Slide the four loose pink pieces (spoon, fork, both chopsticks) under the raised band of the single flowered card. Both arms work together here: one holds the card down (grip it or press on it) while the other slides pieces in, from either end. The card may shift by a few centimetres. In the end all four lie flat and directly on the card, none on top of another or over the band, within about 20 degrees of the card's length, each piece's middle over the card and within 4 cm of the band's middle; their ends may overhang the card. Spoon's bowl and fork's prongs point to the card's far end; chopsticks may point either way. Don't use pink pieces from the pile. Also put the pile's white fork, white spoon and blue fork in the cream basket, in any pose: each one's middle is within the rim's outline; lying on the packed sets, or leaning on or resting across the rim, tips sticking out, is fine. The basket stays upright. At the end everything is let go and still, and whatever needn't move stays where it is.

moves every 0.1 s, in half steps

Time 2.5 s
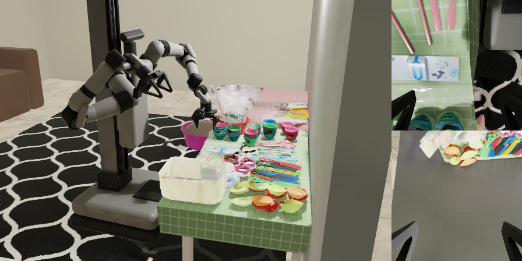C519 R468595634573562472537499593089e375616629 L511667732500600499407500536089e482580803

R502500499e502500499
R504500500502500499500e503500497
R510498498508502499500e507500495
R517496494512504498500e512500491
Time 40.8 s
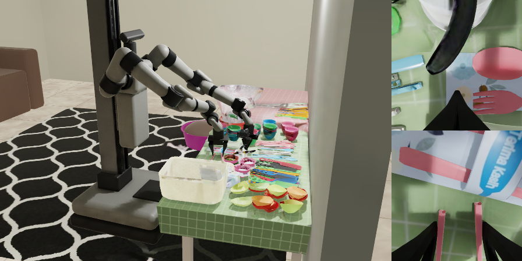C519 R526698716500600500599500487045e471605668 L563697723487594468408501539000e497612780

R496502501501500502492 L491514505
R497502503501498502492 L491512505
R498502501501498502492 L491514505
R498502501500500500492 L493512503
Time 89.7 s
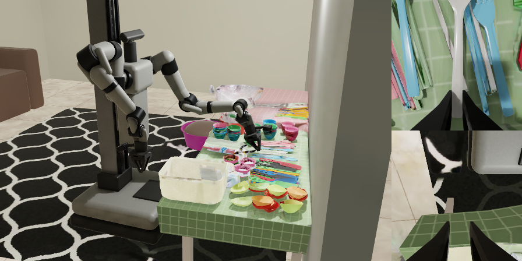C519 R439682637500600500537500593021e396558628 L580693723540590482460499408011e488639758

L500464506499498496500
L503452503
L503448503
L504456505
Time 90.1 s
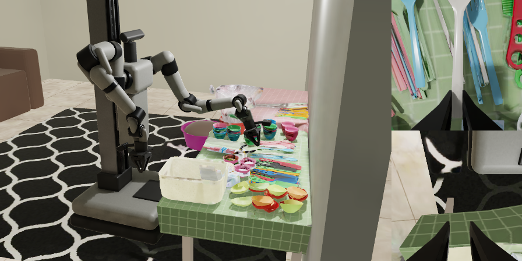C519 R439682637500600500537500593021e396558628 L580686723540590481461498408011e488639759

L505460502
L505474502
L503488503
L501494504
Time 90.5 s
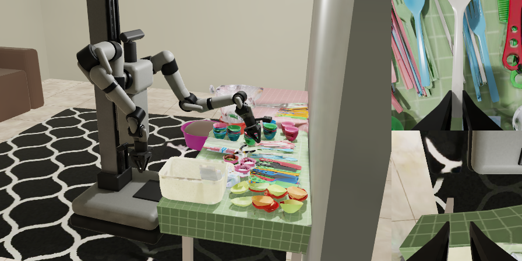C519 R439682637500600500537500593021e396558628 L580683723541590482461499408011e489639759

L501494504
L502496506
L502496506
L501494504
L501494504
L501496504
L501494504
L501494504
L501496504
L502496506
L494488496501502497500
L486480486499506496500
L465464464497516493500
L444462451496526491500
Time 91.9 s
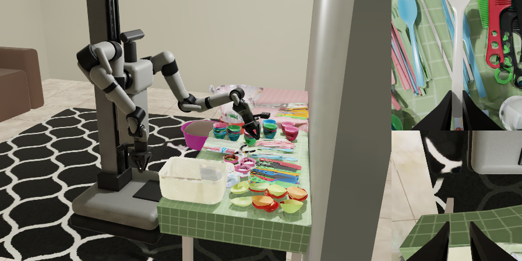C519 R439682637500600500537500593021e396558628 L576676718544587477454500411011e487640761

L434462440494530490500
L434462446494530490500
L430470441501542497500
L429474439508554503500
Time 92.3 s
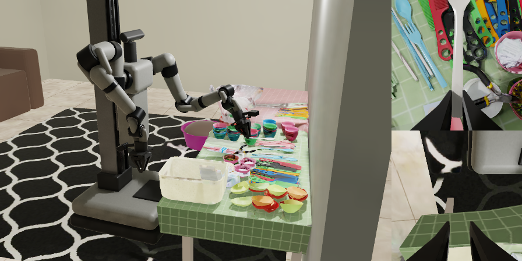C519 R439682637500600500537500593021e396558628 L561670704538585463431500428011e485640768

L434472446513558506500
L443462447513558501500
L443464443513560501500
L444468444513560501500e556368517
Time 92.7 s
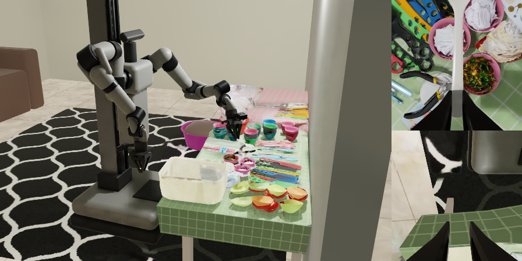C519 R439682637500600500537500593021e396558628 L545666691516590459406501465011e494622775

L450468449513558501500e548368496
L452464448513556501500
L449464436512558498500
L443470424510558498500
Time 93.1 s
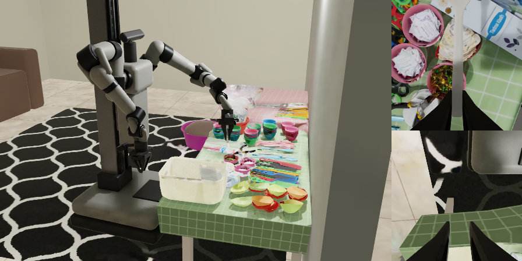C519 R439682637500600500537500593021e396558628 L532663680497594466400499507011e501601770

L432476408507558497500
L430482403508558493500
L423488395508560493500
L419488390506560493500
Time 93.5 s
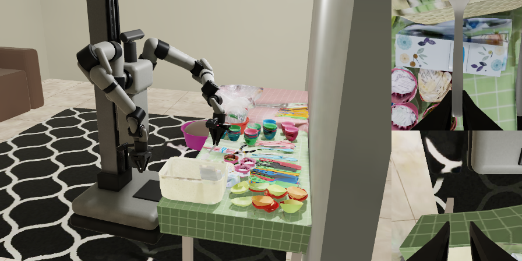C519 R439682637500600500537500593021e396558628 L517662661487596475412500547011e503593754

L419488392505558492500
L418492392508558493500
L421500400508560493500
L425504405506560493500
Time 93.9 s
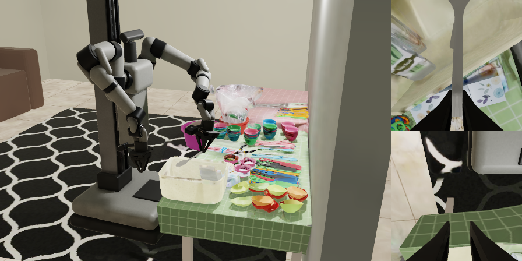C519 R439682637500600500537500593021e396558628 L502662641484598487439500579011e499590734

L445530431509538490500
L467550453509516486500
L480568469511508483500
L487578477511508483500
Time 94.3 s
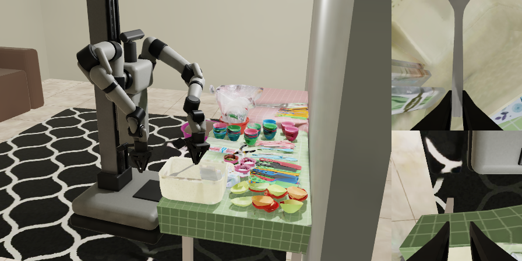C519 R439682637500600500537500593021e396558628 L496670633492600495451500587011e493592720

L490568487506504489500
L493552488
L496534489
L498528494
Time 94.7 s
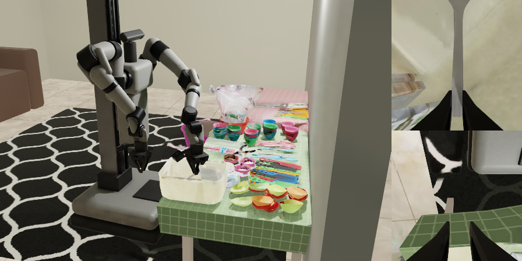C519 R439682637500600500537500593021e396558628 L496683632496600500451498587011e489598715

L498514494
L498504494
L500500494
L502500495
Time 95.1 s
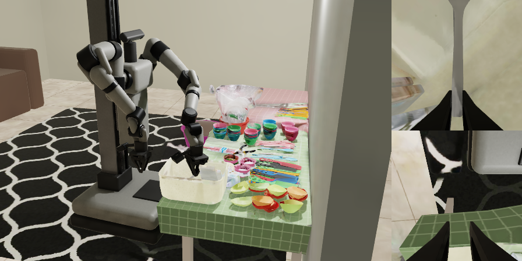C519 R439682637500600500537500593021e396558628 L496684632496600500451498587011e488599715

L500500496
hold
L503500497
L503500497
L501500497
L500500496
L500500496
L500500496
hold
L501500497497502499514
L503500497497502499510
L502500495497500499506
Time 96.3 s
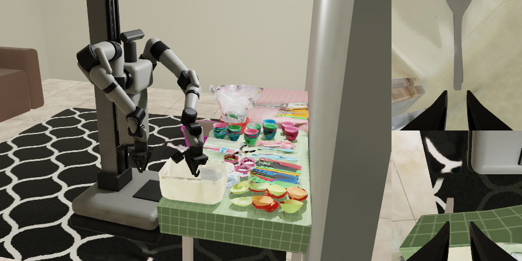C519 R439682637500600500537500593021e396558628 L495684632496600500452499588020e488599715

L500498496
L501500497
L503500497
L500478496
L500456496
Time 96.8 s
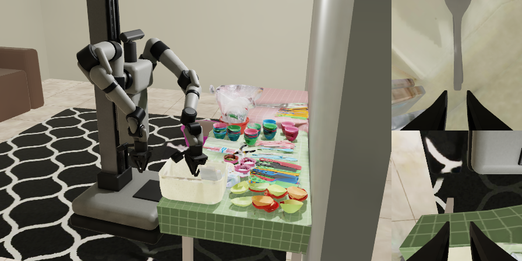C519 R439682637500600500537500593021e396558628 L495682632496600499453499588020e489597715

L500420496
L504396499
L529410525494484502500
L550438556491468505500
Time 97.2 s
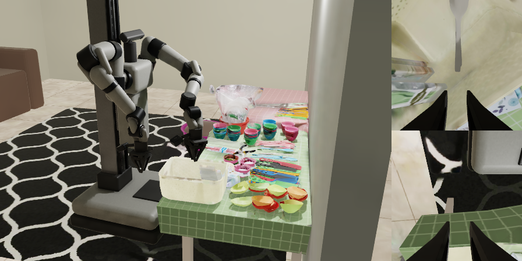C519 R439682637500600500537500593021e396558628 L496665634495600496449501586020e493589722

L584472596488446507500
L602488613484434508500
L605494620481430512500
L599498623482432514500
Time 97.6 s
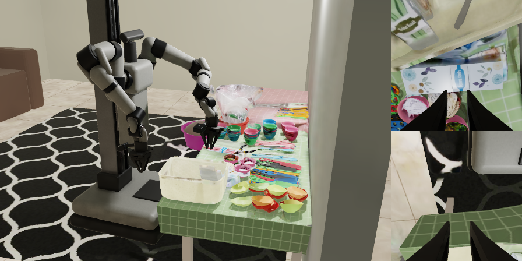C519 R439682637500600500537500593021e396558628 L514661655492598481417504555020e502591745

L594500622482432514500
L594502620482432514500
L589512609487432510500
L588520599490430508500
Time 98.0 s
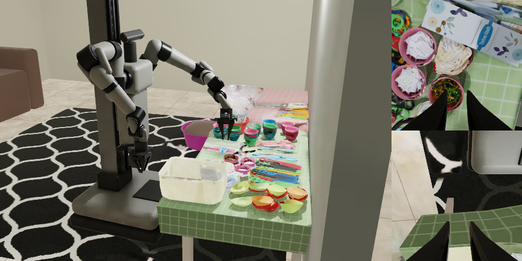C519 R439682637500600500537500593021e396558628 L534660677499594466400502509020e502601766

L580528579494428507500e483590532
L574534564498426505500
L568542553498428505500
L564542544496428506500
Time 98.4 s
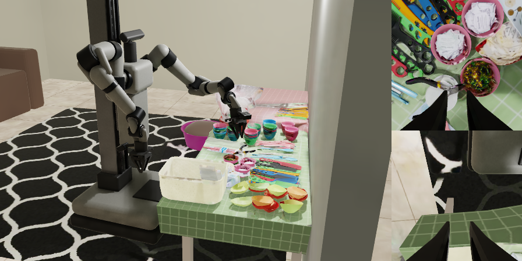C519 R439682637500600500537500593021e396558628 L552664690517593467410501456020e498619767

L568542549496426506500
L567544547496428506500
L571540550498428505500
L570538548498426505500
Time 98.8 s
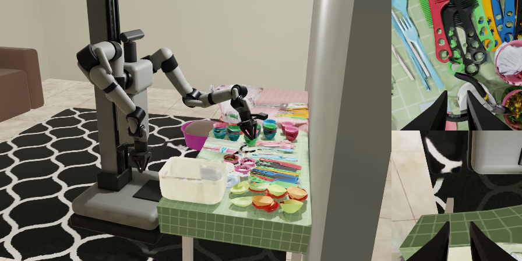C519 R439682637500600500537500593021e396558628 L570671703532592478446499416020e493632753

L558540533494428507500
L551542527494430507500
L533550507493458505500
L519554495496484501500
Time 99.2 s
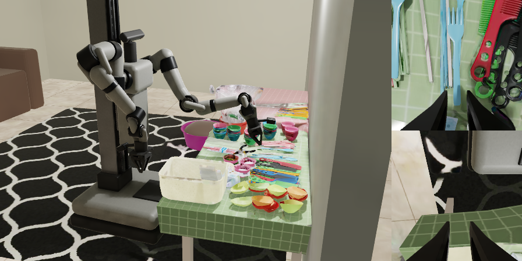C519 R439682637500600500537500593021e396558628 L579681709535593490483496402020e490633735

L513548499
L506548504e498496488
L502538506e495498482
L499526496
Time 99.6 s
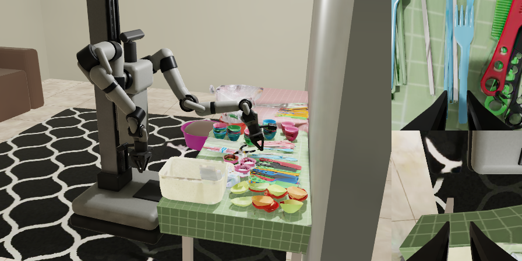C519 R439682637500600500537500593021e396558628 L582689711536593491485496401020e490632733

L496514489
L497506499
hold
hold
L513504499493500498495
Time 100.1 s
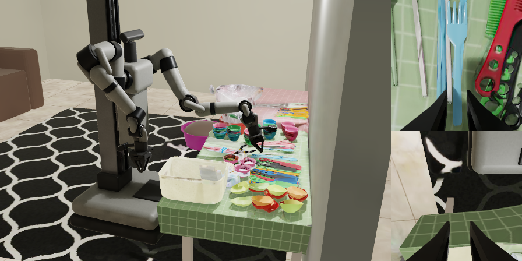C519 R439682637500600500537500593021e396558628 L581690709536593489484495401019e490632733

L523506498485498495495
L523508498485498495500
L522500502489498494500
L518500495490498495500e503490492
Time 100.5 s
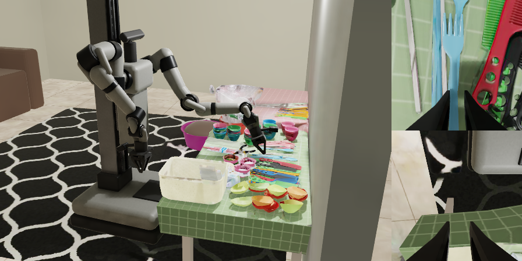C519 R439682637500600500537500593021e396558628 L585692708539590481484487402015e491631734

L512500498493498498500e502490489
L508502499496500500500
L506502489493500498500
L509504495494500496500
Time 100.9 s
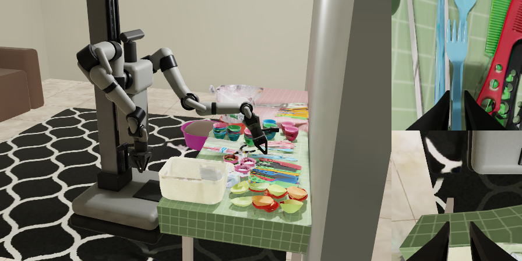C519 R439682637500600500537500593021e396558628 L587693709540589480485485402015e491630734

L506508498495500498500
L503506497496500500500
L499504498
hold
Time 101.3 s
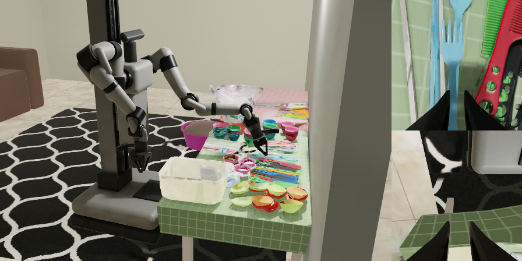C519 R439682637500600500537500593021e396558628 L587694707541588477484482403015e491630734

hold
hold
hold
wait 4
L501502504
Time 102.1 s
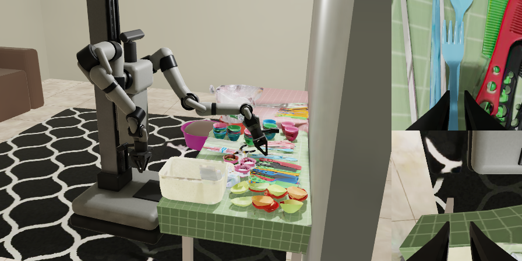C519 R439682637500600500537500593021e396558628 L587694708541588477484482403015e491630734

L502504506
L502508506
L500512500
L499508498
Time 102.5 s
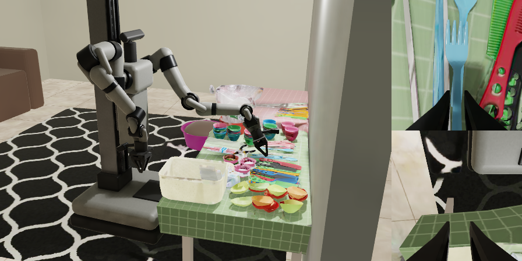C519 R439682637500600500537500593021e396558628 L588695708541588477485482403015e492630734

L497504497
L496502495
L491504493501500502500
L492502495501500504500
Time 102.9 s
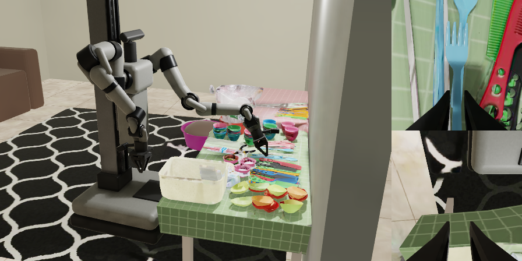C519 R439682637500600500537500593021e396558628 L588695708542588477485481403015e492630734

L492504495
L495502498
L493504498
L493504498
L495504498
L495502498
L496502500
L495504498
L495504498
L496502500
L496502500
L495502498
L496502500
L495502498
L494502496
L495502493
L489502494504502505500
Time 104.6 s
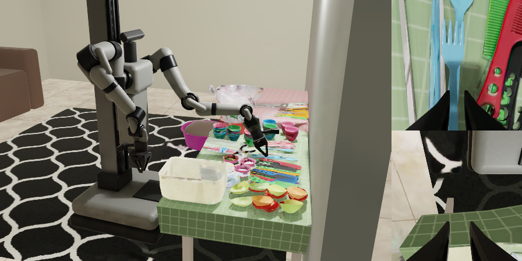C519 R439682637500600500537500593021e396558628 L587695707541588476484481403015e492630734

L480506499507502508500
L483504500507500506500
L486504501508500505500
L486504503510502505500
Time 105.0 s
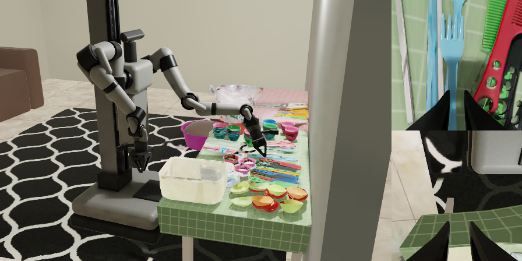C519 R439682637500600500537500593021e396558628 L585695707538590478485483403015e491630733

L486504503511502506500
L486504501510502505500e497494482
L484506502508500505500e495496481
L489504494504500505500
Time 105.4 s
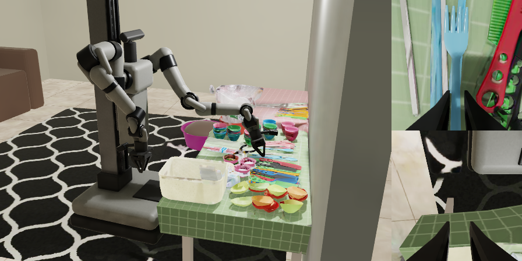C519 R439682637500600500537500593021e396558628 L583696708536592484485489402015e491629731

L491508499504500505500
L491508499
L494504502
L496502501
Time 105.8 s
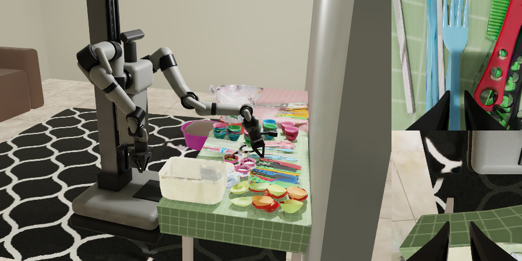C519 R439682637500600500537500593021e396558628 L582697708534592483485488402015e491628731

hold
hold
L496502501
L496502501
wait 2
L498504501504502500500
L496504501509502501500
L496506501507500502495
L498504501503500501495
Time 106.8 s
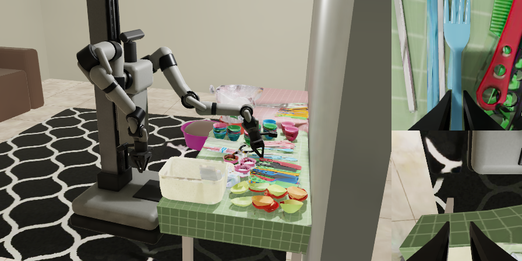C519 R439682637500600500537500593021e396558628 L582697708533593487484492402012e492627730

L497504499500500500495
L499502498500500500495
L499500498500500500495
L502500499500500500495
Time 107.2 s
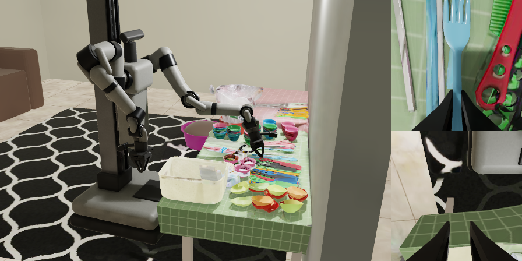C519 R439682637500600500537500593021e396558628 L582697708533593487484492402009e492627730

L500500500500500500506
hold
hold
hold
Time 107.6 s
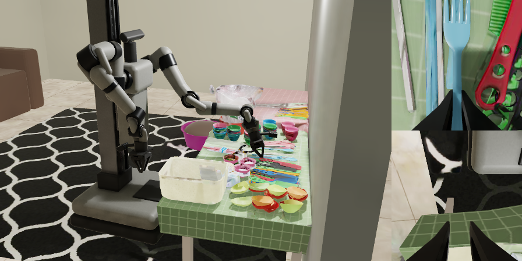C519 R439682637500600500537500593021e396558628 L582697708533593487484492402009e492627730

L502496499
L502492499
L502488499
L498484501
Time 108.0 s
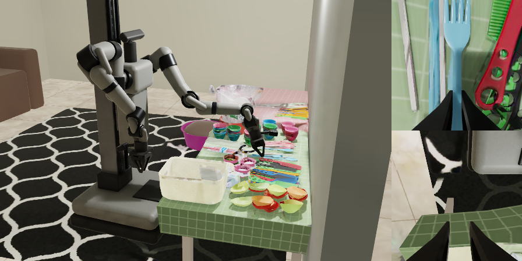C519 R439682637500600500537500593021e396558628 L583695708534593487485492401009e492627730

L498484501
L497484499
L497488497
L499490496
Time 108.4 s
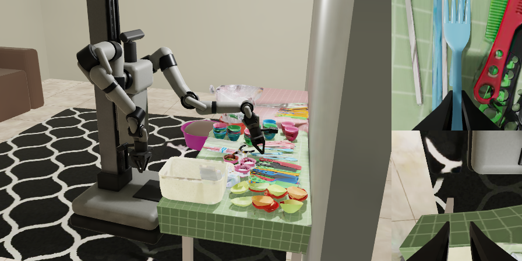C519 R439682637500600500537500593021e396558628 L583692708534593487485492401009e491628730

L497496497e496498489
Le496498489
L496500491
L497502497
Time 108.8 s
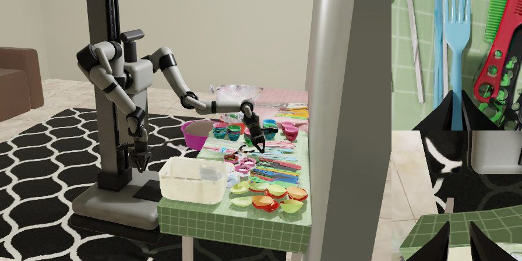C519 R439682637500600500537500593021e396558628 L583691709535593489485494401009e491627728

L497504499
L497502499
hold
hold
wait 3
